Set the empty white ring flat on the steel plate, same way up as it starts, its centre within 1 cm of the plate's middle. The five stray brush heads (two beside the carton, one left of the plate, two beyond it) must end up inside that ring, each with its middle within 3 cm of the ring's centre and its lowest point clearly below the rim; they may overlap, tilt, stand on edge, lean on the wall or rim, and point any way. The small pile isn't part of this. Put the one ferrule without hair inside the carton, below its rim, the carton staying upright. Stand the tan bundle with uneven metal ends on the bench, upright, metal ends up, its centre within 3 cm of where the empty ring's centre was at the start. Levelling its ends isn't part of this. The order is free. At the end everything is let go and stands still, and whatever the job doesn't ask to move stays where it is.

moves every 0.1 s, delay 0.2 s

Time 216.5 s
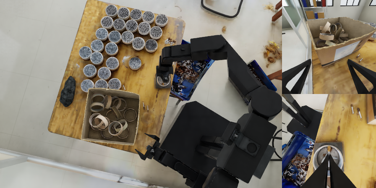C581 R534845329498585448400500504003e592761357 L497821237421537549553501585099e590830165

R499507504
R498505503
R499503501e495496498
R501502502
R502500502
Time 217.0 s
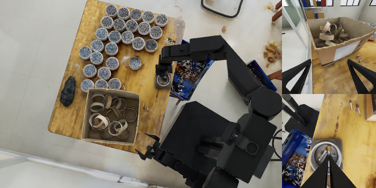C581 R533847331497586449400499504003e591761356 L497821237421537549553501585099e590830165

R498498502
R498498502
R498498502
R498498502
R498498502
R499498502
R498497502
R498497502
R498497502
R498497502
R498497502
R498497502
R498497501
R499498501
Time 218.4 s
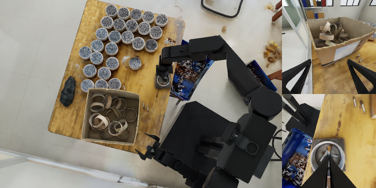C581 R534848331499587450400501504003e591761356 L497821237421537549553501585099e590830165

hold
hold
R500499500500501500518
R500499500500501500518
R500499500500500500514
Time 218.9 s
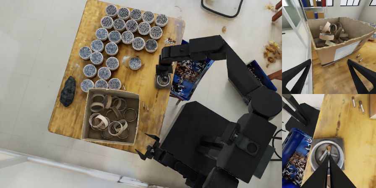C581 R533848331498587450400501504006e591760356 L497821237421537549553501585099e590830165

hold
hold
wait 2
R499488498499501501500
R498477497
R491476485497502502500
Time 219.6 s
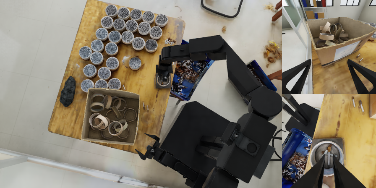C581 R534848331499587451400502505020e591760356 L497821237421537549553501585099e590830165

R485480475497504503500
R485492465496503502510
R486498460495501501510
R491507458495501500506e489511491
R491510459496501500500e489512491
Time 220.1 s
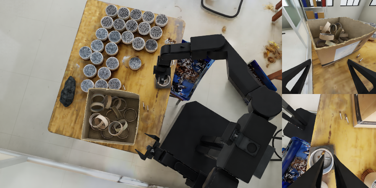C581 R526837323493586449401499512029e591759356 L497821237421537549553501585099e590830165

R494510463498501499500
R493510461495502499500
R495513459495501499500
R493514459496502499500
R494513460496501500500
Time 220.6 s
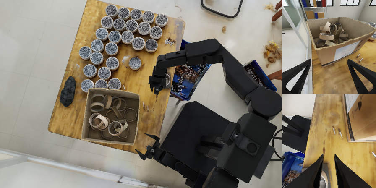C581 R518839305487583446402497519029e584764351 L497821237421537549553501585099e590830165

R493516460495501500500
R495518464495501499500
R495518469496502499500
R497513481497502499500
R499515490498502498500
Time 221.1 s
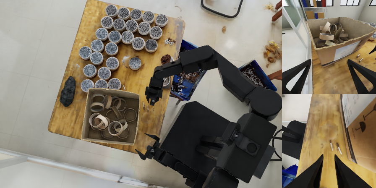C581 R513844289485580442402496521029e579770346 L497821237421537549553501585099e590830165

R498518494
R499520492
R502518493498501499500e501516493
R504515496e503515496
R504513497498502498500
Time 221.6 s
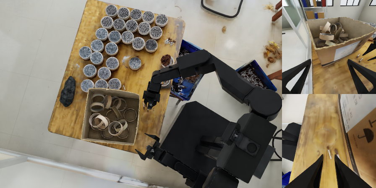C581 R510848287483580442403496522029e577773342 L497821237421537549553501585099e590830165

R504512497
R504512497
R505512496
R506513496
R505514496
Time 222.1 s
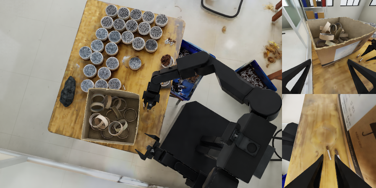C581 R510850288483579441403496523029e577775341 L497821237421537549553501585099e590830165

R506515496
R506513496
R506511496
R506509496
R506508496
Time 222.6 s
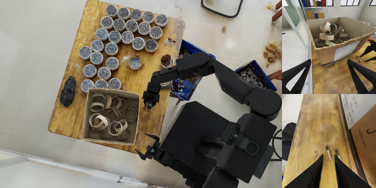C581 R510852288483579441403497523029e576776341 L497821237421537549553501585099e590830165

R506508496
R506508496
R506508496
R506508496
R506508496
R506508496
R506508496
R506508496
R506508496
R506508496
R505507496
R502504498
R502503499
R501503499
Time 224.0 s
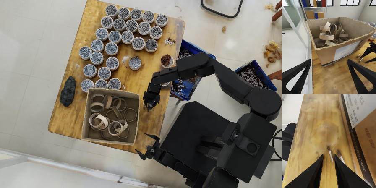C581 R511853287484579441403498523029e577777340 L497821237421537549553501585099e590830165

R501503499500500500471
R501503499500500500471
R501503499500500500485
R502502499
R502503499
R502502499
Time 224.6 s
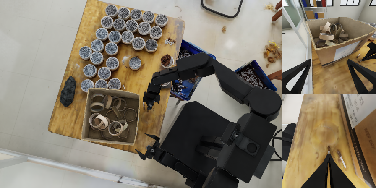C581 R511853287483579440403497523002e577777340 L497821237421537549553501585099e590830165

R502498499
R502493499
R504482504501501499498
R505470507
R510469520501501501498
R510470531503502502498
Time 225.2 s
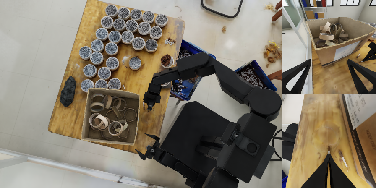C581 R514851286486580441403501524002e579776343 L497821237421537549553501585099e590830165

R511473534503503502498
R513477532502502502498
R515481531502502501498
R515483533502502501498
R508485522e518494512
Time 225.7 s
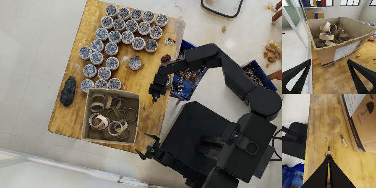C581 R522843303484582446404501529002e590770353 L497821237421537549553501585099e590830165

R507487523502502502498e518495510
R511488525502502501498
R519491532503502500498
R512494526502503500498
R511494524502502500498
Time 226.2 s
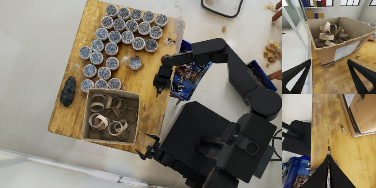C581 R529840316483584449406501534002e599768358 L497821237421537549553501585099e590830165

R512493524501501501498
R514493532503502501498
R511492529503503500498
R505497521502502501498
R501500517501502501498
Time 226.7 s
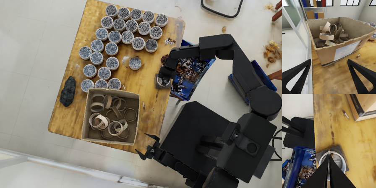C581 R536841326483586451407503536002e605766361 L497821237421537549553501585099e590830165

R502502518
R503504518502502500498
R501500514502503501498
R500501510e505504500
R499504506
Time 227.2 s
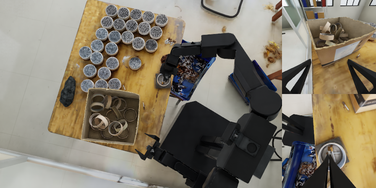C581 R537842331482586453407501537002e608765362 L497821237421537549553501585099e590830165

R500508504
R501509504
R498507502
R498507500
R499506500
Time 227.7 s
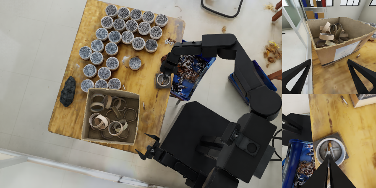C581 R536845334481587454408500538002e608767362 L497821237421537549553501585099e590830165

R500503501
hold
hold
hold
hold
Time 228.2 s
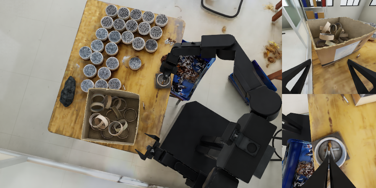C581 R536846334481587454408500538002e608768362 L497821237421537549553501585099e590830165

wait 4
R499500500500500499518
R500500500500500499518
R499499499500500500514
hold
hold
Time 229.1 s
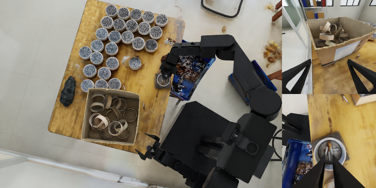C581 R536847333481587454408501538019e607768361 L497821237421537549553501585099e590830165

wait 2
R498489500500505500500
R495478500499509500500
R486479498499512501500
R476484499500517501500
R470490494499517501521
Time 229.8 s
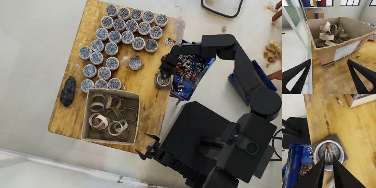C581 R533843333477586456414503551019e608768362 L497821237421537549553501585099e590830165

R468493490498515501521
R464493487498516502512
R465496486498516501500
R469499486497516501500
R469500486497516501500
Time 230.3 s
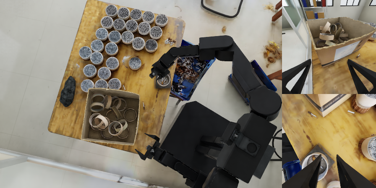C581 R516839332462586467436502577040e604770360 L497821237421537549553501585099e590830165

R469500485497516501500
R467500485497516502500e484520485
R467501484497516502500e482521483
R467503486496517501500
R468505491498517501500
